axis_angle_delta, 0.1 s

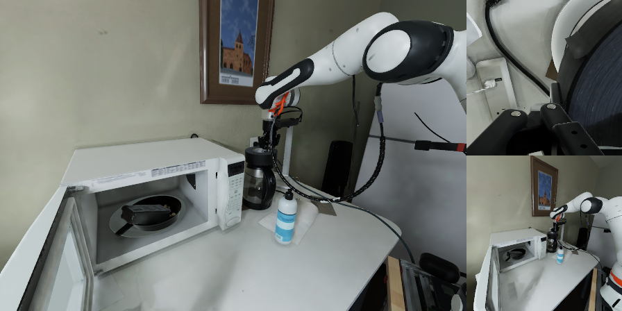R 632 -327 255, -2 -2 -100, 24 97 -3, 43. Camera 255 459 499, 58 -76 -29, -79 -61 4

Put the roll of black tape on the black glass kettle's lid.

position: -0.1 0.1 -1.0; rotation: 0.67 -0.53 0.51 1.9; gripper: 0.3
